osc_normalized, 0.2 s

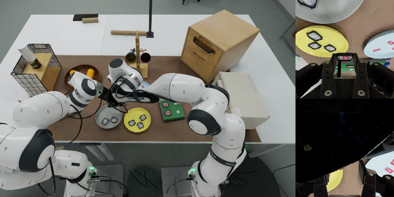R 411 128 128, 1 0 -100, 100 3 0, 53. L 392 147 122, 1 -65 -76, 100 2 0, 37. Camera -156 -12 1037, 53 -2 -85, -1 -100 2

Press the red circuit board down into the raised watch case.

[-0.027, -0.002, -0.032, 0.000, 0.000, 0.000, -0.19, -0.002, -0.001, -0.002, 0.000, 0.000, 0.000, 1.00]
